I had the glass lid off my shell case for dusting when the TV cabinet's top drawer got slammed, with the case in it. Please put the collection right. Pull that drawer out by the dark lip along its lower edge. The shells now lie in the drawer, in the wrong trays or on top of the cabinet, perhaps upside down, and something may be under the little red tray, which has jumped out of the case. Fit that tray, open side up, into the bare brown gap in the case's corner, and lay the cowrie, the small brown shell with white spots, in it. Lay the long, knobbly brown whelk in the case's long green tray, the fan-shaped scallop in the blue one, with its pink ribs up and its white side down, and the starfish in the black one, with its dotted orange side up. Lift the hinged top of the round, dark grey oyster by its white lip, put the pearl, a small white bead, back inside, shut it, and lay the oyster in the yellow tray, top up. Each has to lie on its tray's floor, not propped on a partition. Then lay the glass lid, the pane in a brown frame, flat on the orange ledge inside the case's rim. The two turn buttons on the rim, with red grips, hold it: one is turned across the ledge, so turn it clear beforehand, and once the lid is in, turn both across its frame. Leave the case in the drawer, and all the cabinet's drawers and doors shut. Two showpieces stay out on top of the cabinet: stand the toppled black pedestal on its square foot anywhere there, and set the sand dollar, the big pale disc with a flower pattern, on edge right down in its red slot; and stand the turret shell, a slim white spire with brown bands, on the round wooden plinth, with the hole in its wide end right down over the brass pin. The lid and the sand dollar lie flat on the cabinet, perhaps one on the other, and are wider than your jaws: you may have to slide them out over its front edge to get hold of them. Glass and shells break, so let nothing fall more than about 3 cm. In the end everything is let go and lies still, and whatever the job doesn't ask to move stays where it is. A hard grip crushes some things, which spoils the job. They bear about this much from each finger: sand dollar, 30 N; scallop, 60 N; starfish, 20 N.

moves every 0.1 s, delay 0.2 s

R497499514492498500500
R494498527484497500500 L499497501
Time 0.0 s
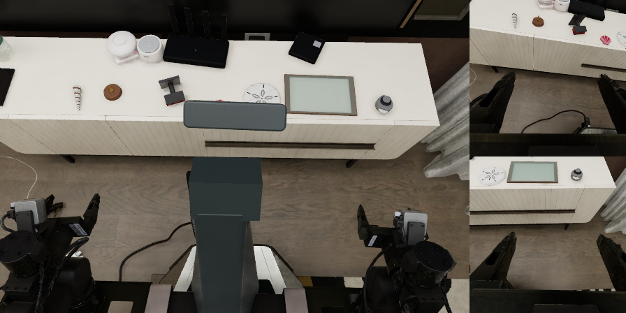C570 R584681289505544590600499495101 L416675292502541591599486504101

R492505535479496500500 L499497501
R493515536478496500500 L500498500
R493524534479496500500 L500498500
R496527532480498500500 L499498501
R493531526485503503460
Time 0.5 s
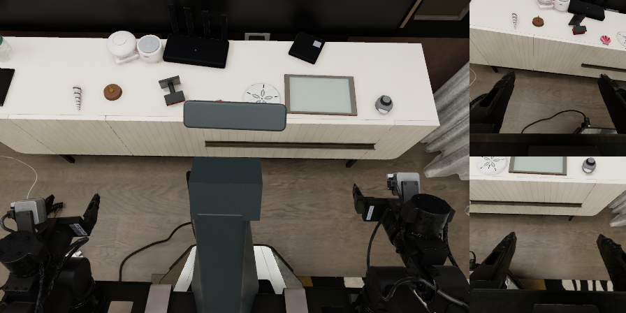C570 R581682304500564577600499501101 L416675292502541591599486504101

R488532522489507505460
R479535516492508508460
R476538514494511509466
R475539512494511509479
R475540510494511508493
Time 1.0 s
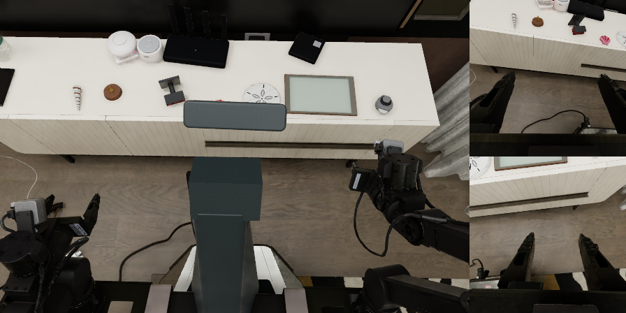C570 R578692317507572570598508482042 L416675292502540591599486504101

R477540511495512507500
R477540510494511507500
R478540510494512507500
R479538512495513507500
R479537513496512507500
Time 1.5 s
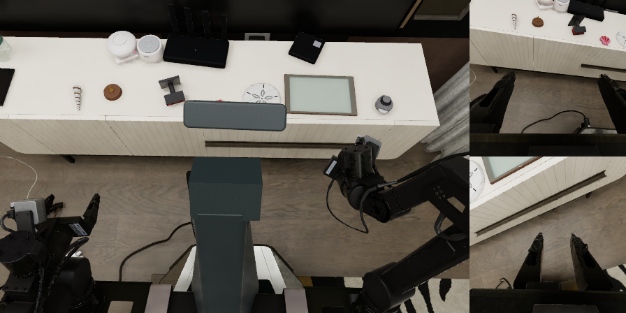C570 R568709326513575565586524455035 L416675292502540592599486504101

R479537513496513506500
R480537513496513506500
R479536513496513507500
R480536512496514507500
R480536513497514506500
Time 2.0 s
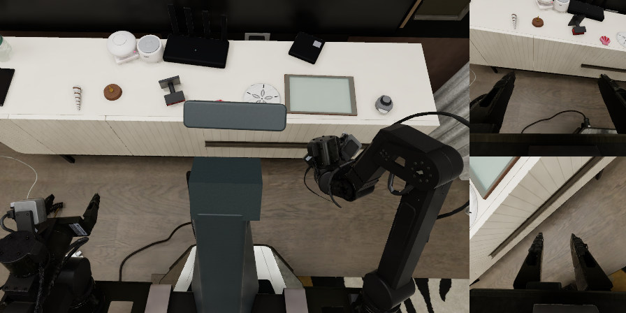C570 R561722334518578560568534435035 L416675292502540592599486504101

R480536513497513506500
R480536512496513507500
R480536512496514507500
R480535513497514507500
R481533511497512506500
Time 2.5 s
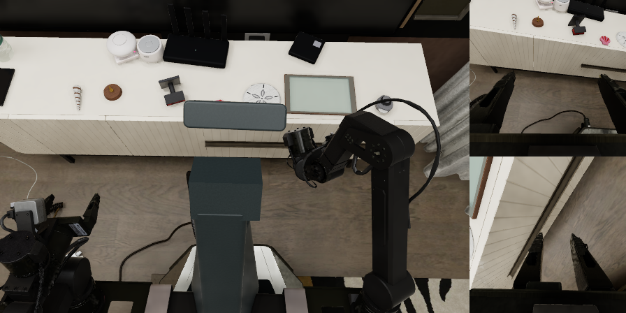C570 R553736343522582553542541419035 L416675292502540592599486504101

R484529508497510505500
R486524506498508504500
R491516502498504502500
R492513501498503502500
R493512502498504503500
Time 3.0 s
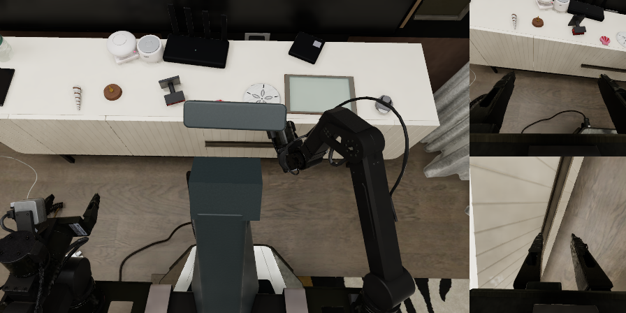C570 R547747349524584548523543413035 L416675292502540592599486504101

R492512502499504503500
R494511501499503502500
R495510500498502501500
R495509500498503502500
R495509500499503502500
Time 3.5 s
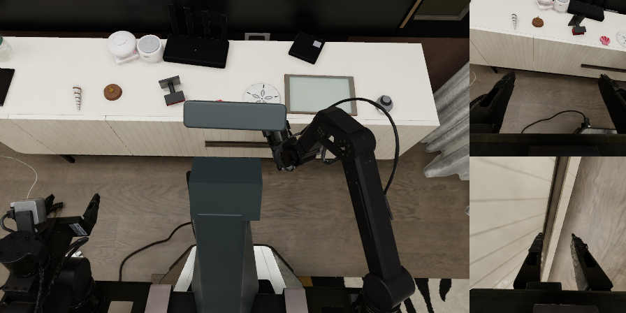C570 R544751351524585546515543411035 L416675292502540592599486504101

R495509500499502502500
R497507499
R498505498
R499503497
R499502497
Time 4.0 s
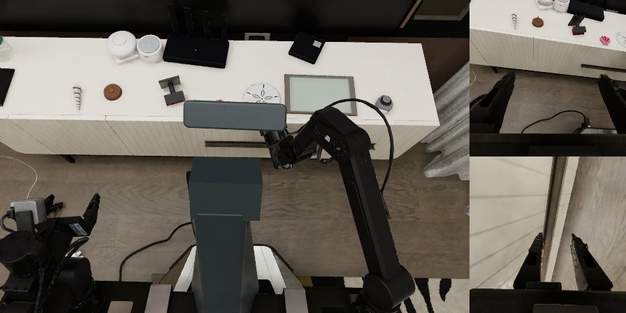C570 R543753352524586545512544411035 L416675292502540592599486504101

R499502497
R498502497
R499502497
R500502498
hold
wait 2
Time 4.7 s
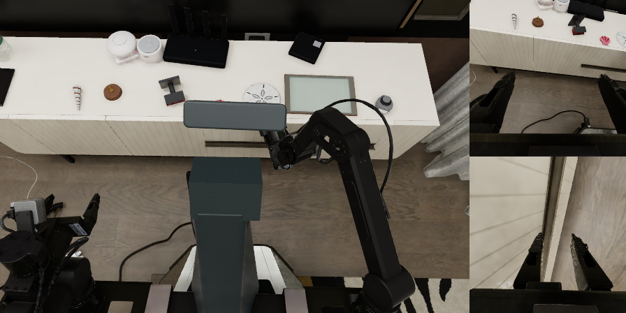C570 R543753352523586545512543411035 L416675292502540592599486504101

hold
R499513506
R499526513
R500534513
R503535511
R502529505
R502522500
R501514496
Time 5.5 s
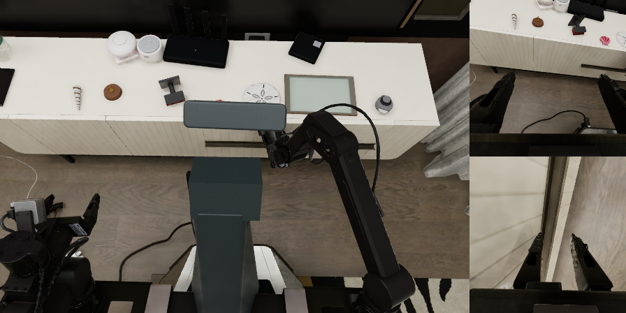C570 R542765357523587545512543410035 L416675292502540592599486504101

R501508495
R501505495
R501505493
R502507491
R502508490
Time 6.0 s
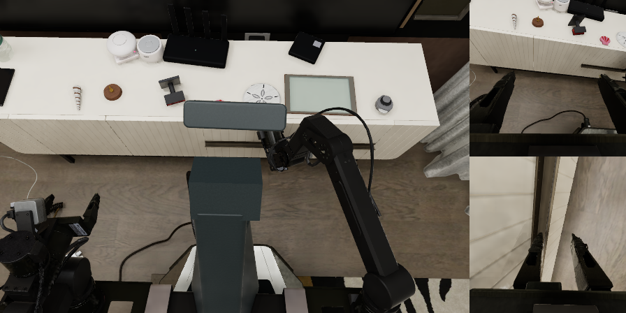C570 R542769356522586546511545411035 L416675292502540592599486504101

R502509487
R502511485497500498500
R503513483497500498500
R504515479496499498500
R504517475496499498500
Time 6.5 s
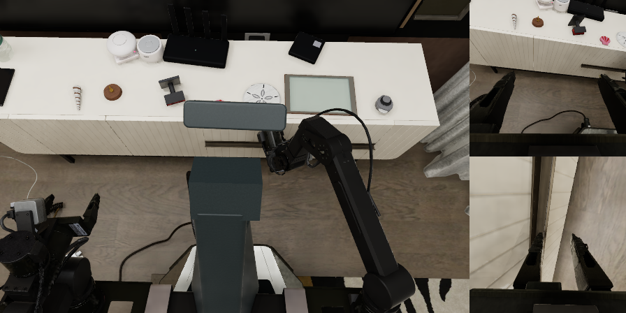C570 R542769355523585548509547412035 L416675292502540592599486504101

R505519472494499497500
R505519465493498497500
R505519459492497497500
R506519452492497497500
R506519449491497496500
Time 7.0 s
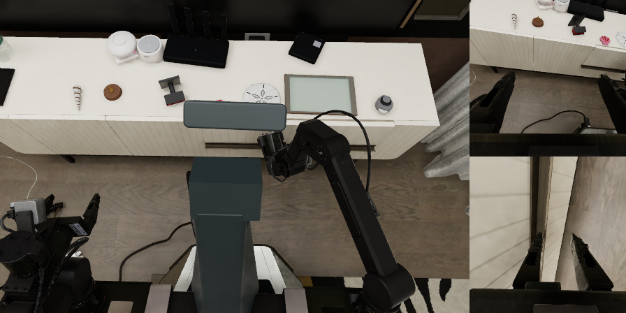C570 R541769352523583551507551414036 L416675292502540592599486504101

R506519443490497496500
R506519438490496497500
R506519434490496497500
R506519433490496496500
R506519433490495496500
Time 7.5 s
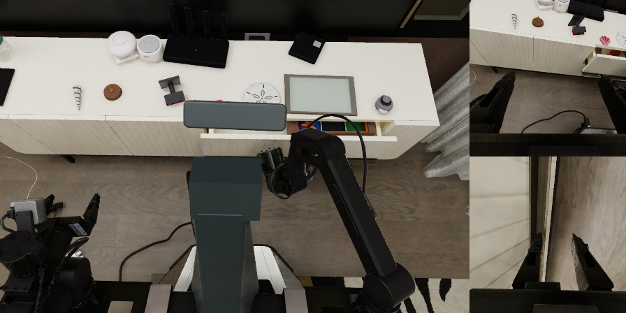C570 R541770338523582552505552415036 L416675292502540592599486504101

R506520433490495496500
R506520433489495497500
R506520432489494497500
R506520433489493496500
R506520434488493496500
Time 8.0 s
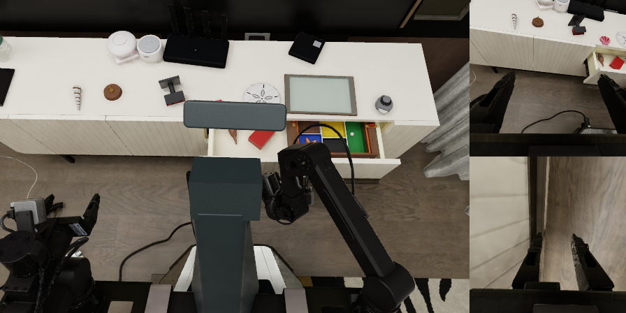C570 R541770318525581553504553416037 L416675292502540592599486504101

R506519448488493497500
R505518454488493497500
R504518455489494498500
R504511466489494498500
R505504475489493497500
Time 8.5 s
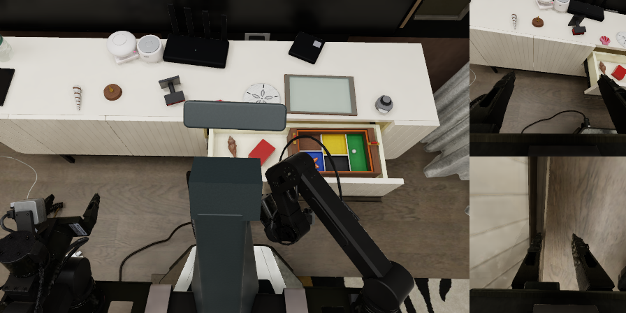C570 R541770307525581552504553415037 L416675292502540592599486504101

R504497486490494498500
R502491496493496499500
R501492500496498499500
R500494503
R499496503
